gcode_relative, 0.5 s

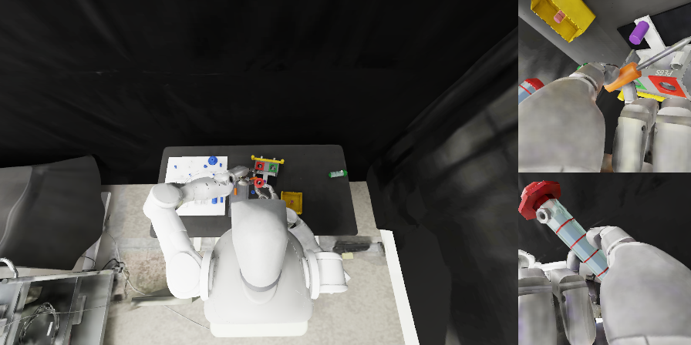R 389 -19 255, 69 19 70, 1 -97 25, 21, tips -39 -81 196, -38 -109 196, -19 -77 100, 0 -79 94, 19 -84 81. L 464 28 141, -9 -56 -82, 99 -10 -4, 13, tips -39 87 192, -38 108 194, -17 76 101, 2 78 95, 22 81 85. Camera 48 -4 1268, 37 0 -93, -1 -100 -1

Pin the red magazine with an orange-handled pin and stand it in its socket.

T1 G91 G1 X0.0 Y0.0 Z0.0 A0.0 B0.0 C0.0 S0.0
T2 G91 G1 X21.9 Y-2.8 Z36.1 A-10.0 B23.9 C20.4 S0.0
